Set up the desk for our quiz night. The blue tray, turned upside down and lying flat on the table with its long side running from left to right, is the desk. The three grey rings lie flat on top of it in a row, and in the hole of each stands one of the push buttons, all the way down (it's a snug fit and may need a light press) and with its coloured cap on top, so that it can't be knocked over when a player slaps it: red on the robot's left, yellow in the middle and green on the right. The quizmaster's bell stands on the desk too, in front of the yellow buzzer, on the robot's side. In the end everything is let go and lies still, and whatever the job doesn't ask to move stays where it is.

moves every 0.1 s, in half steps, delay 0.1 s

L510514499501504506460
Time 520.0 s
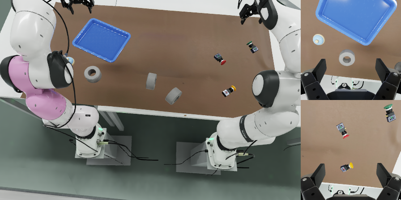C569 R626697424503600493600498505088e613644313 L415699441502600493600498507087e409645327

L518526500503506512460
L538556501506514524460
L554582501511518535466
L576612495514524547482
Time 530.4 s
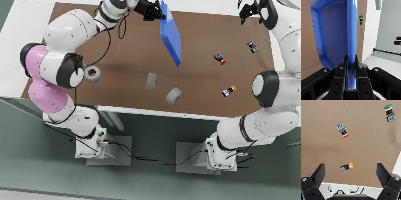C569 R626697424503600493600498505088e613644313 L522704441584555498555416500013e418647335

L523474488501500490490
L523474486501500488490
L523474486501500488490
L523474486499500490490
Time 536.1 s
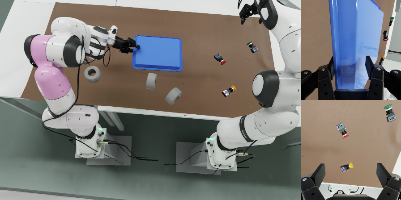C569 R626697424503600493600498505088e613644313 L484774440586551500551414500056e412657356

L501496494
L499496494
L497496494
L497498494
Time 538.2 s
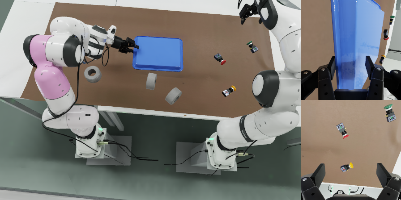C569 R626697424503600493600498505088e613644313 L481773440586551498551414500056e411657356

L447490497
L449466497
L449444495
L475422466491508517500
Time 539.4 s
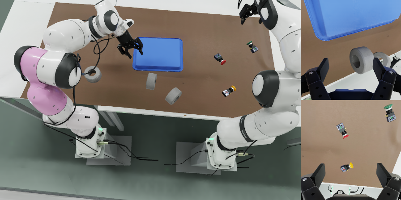C569 R626697424503600493600498505088e613644313 L485751408543582462588453499080e416646333

L594490405467532561500
L593498419469530555500
L592504431468528549500
L578522453473524539500
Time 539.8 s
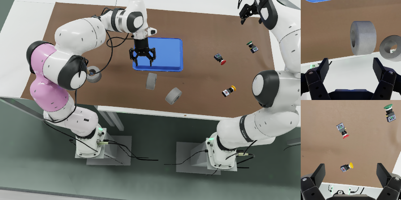C569 R626697424503600493600498505088e613644313 L497747387502583444598488487080e423649338

L567536468477518530500
L549542489483512516500
L534542503489506507500
L523528510492504501500
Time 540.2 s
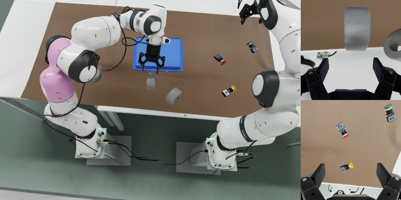C569 R626697424503600493600498505088e613644313 L503751381487578438598501480080e430655347

L517514510494502499500
L517506510
L517504509
L517506509
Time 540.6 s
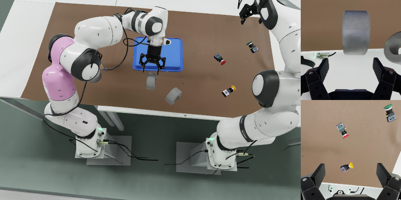C569 R626697424503600493600498505088e613644313 L503752382487577438598501480080e431656349

L517506509
L515508507
L512508505
L510506501
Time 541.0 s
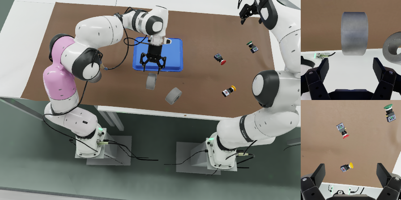C569 R626697424503600493600498505088e613644313 L504752383487577437598500480080e431657350

L506502499
hold
L498496500
L496496500
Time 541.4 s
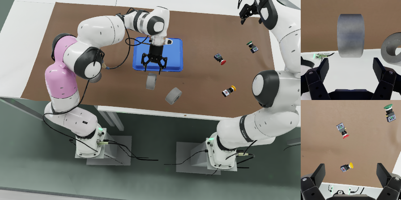C569 R626697424503600493600498505088e613644313 L505753383487576436598500480080e432658352

L496498500
L496498498
L496498498
L496498498
L496498498
L496498498
L498498496
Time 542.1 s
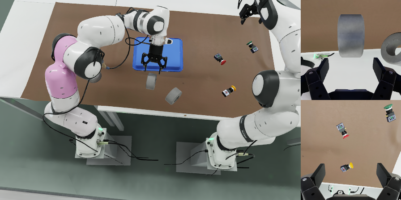C569 R626697424503600493600498505088e613644313 L505753383487576436598499480080e432658352

L498498496
L498500496
L498502496
L498504496
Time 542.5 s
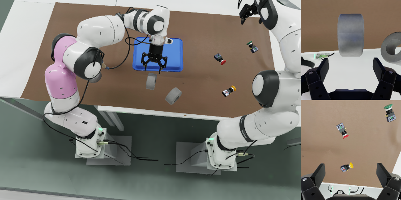C569 R626697424503600493600498505088e613644313 L505753383487576436598499479080e432658352

L496504496
L498502498
hold
hold
hold
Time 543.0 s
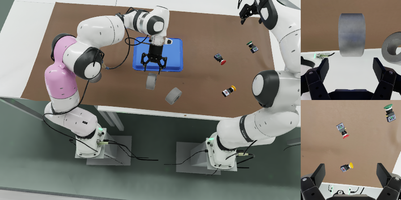C569 R626697424503600493600498505088e613644313 L505753383487576436598500479080e432658352

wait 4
L502514498
L502526496
L502542496
L502554498
L504558500
L506560501
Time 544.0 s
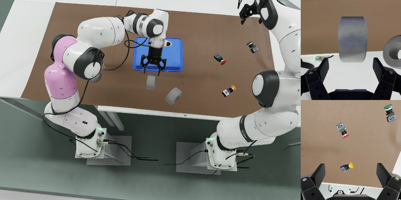C569 R626697424503600493600498505088e613644313 L504758382487576437598499480080e432658352

L509552505
L509542505
L509530507
L507520507
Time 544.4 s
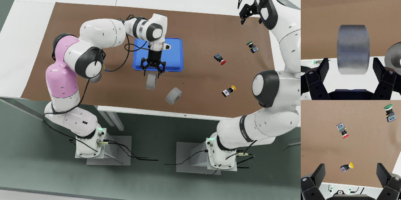C569 R626697424503600493600498505088e613644313 L504764381488576436598499480080e433659353

L507514507502502502460
L507512507502502502460
L507512507502502502460
L507512507500502500460
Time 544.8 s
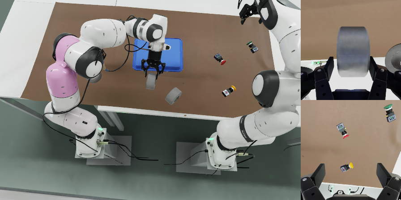C569 R626697424503600493600498505088e613644313 L504764381487576436598499480051e433659353

L507512507500502500460
L507512507500500500460
L507494507500500500460
L507476507
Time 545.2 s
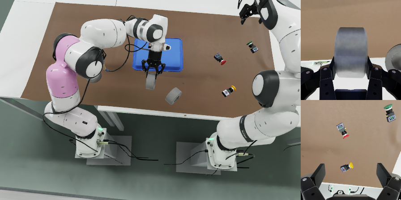C569 R626697424503600493600498505088e613644313 L504764381487576437598499480051e432659353

L502446526503496492490
L498416542509492483490
L487410578517482464490
L475412603523472448490
L467424618526466437490
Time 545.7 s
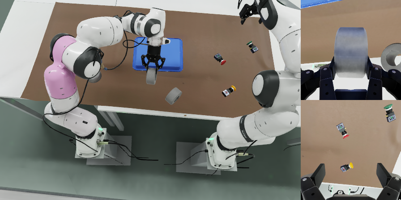C569 R626697424503600493600498505088e613644313 L505758390496581442598492482051e430657351

L456442616528462433490
L456456610528462431490
L462466608528462431490
L466474608530462433490
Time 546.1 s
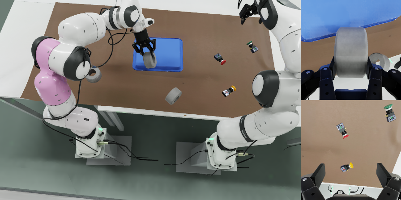C569 R626697424503600493600498505088e613644313 L500751413534584457592460494051e421651345

L468478609530462433490
L470480611530464433490
L470482611530464435490
L475492601527468441490
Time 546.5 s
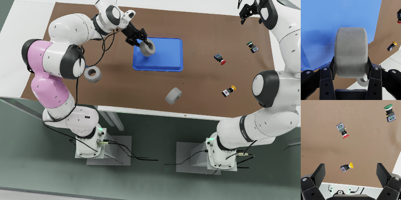C569 R626697424503600493600498505088e613644313 L494750432567571479573432500051e416650344

L480504594521472448490
L494526563513480465490
L502542540506488477490
L510534521503492486490
